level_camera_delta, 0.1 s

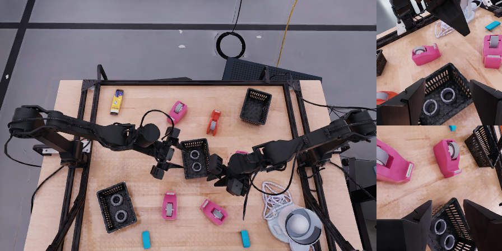R 111 921 192, -67 72 -19, -73 -59 34, 32. L 6 903 266, 85 50 -17, -34 27 -90, 49. Camera 1060, 2 92 40, 100 -3 0

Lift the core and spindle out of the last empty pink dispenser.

R501503493506493496499 L502496512494495493501
